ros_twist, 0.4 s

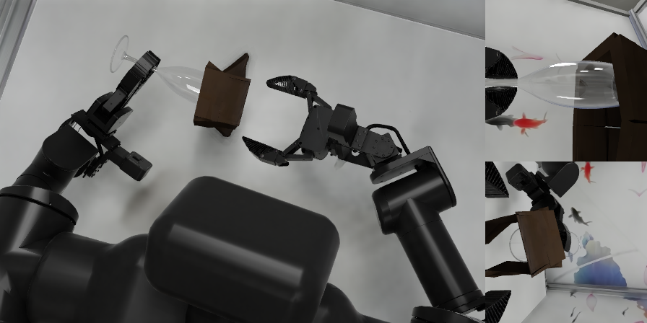R 340 60 223, 12 97 -21, 99 -12 0, 105. L 378 259 227, 78 -44 45, 47 -6 -88, 9. Camera 59 -5 1301, 17 5 -98, 27 -96 0

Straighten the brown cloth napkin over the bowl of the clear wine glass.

right_twist: {linear: {x: 0.008, y: 0.105, z: -0.023}, angular: {x: 0.00, y: 0.00, z: 0.00}}
right_gripper: {position: 0.105}
left_twist: {linear: {x: 0.000, y: 0.000, z: 0.000}, angular: {x: 0.00, y: 0.00, z: 0.00}}
left_gripper: {position: 0.000}
